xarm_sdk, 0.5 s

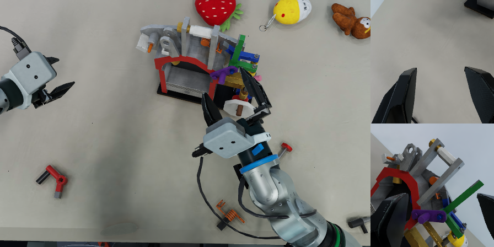R 315 -105 217, 93 37 8, 22 -70 68, 72. L 390 197 134, 68 -47 -56, -72 -55 -42, 48. Camera 80 -42 663, 36 0 -93, 0 -100 0
right.set_servo_cartesian([315.5, -104.6, 217.3, 83.0, -47.0, 116.7])
right.set_gripper_position(746)
left.set_servo_cartesian([390.2, 197.5, 134.3, -143.1, -45.2, -80.9])
left.set_gripper_position(499)

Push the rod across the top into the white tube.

right.set_servo_cartesian([295.3, -113.6, 207.5, 76.4, -68.2, 129.1])
right.set_gripper_position(846)
left.set_servo_cartesian([387.8, 248.3, 101.8, -158.8, -44.4, -51.2])
left.set_gripper_position(501)
